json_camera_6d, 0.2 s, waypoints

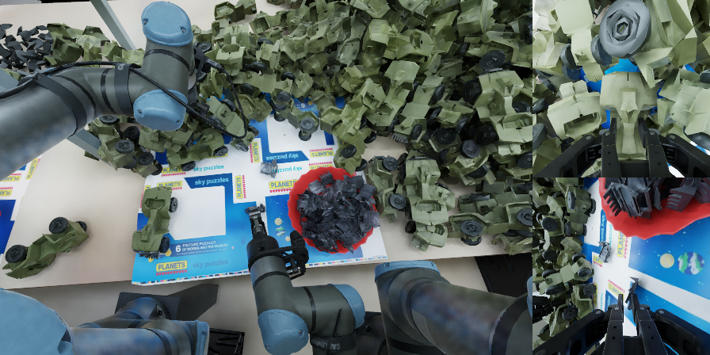R -29 104 630, -17 -49 86, 18 84 51, 15. L -231 -180 660, -22 21 95, 92 37 13, 35. Camera 683, 0 -34 -94
{"right": {"position": [-0.029, 0.104, 0.630], "rotation": [0.969, -0.239, 0.057, 0.176, 0.840, 0.513], "gripper": 0.015}, "left": {"position": [-0.231, -0.180, 0.660], "rotation": [0.325, -0.907, 0.269, 0.921, 0.368, 0.129], "gripper": 0.035}}

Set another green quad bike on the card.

{"right": {"position": [-0.025, 0.121, 0.632], "rotation": [0.969, -0.240, 0.054, 0.179, 0.840, 0.513], "gripper": 0.024}, "left": {"position": [-0.232, -0.178, 0.666], "rotation": [0.325, -0.907, 0.269, 0.921, 0.368, 0.128], "gripper": 0.000}}
